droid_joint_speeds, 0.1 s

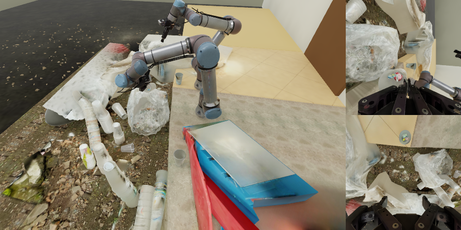R joints -71 -55 -111 -78 82 16, 379 -242 601, 47 2 -88, -3 100 0, 87. L joints 99 -78 91 -65 -136 -131, 436 201 462, -33 -77 -54, -21 -50 84, 3. Camera 192 1258 1171, 5 -72 -69, -100 -6 0

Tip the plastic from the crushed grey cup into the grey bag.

[0.10, 0.03, -0.04, 0.16, 0.11, 0.56, 0.00, -0.01, 0.00, 0.00, 0.00, 0.00, 0.00, 1.00]
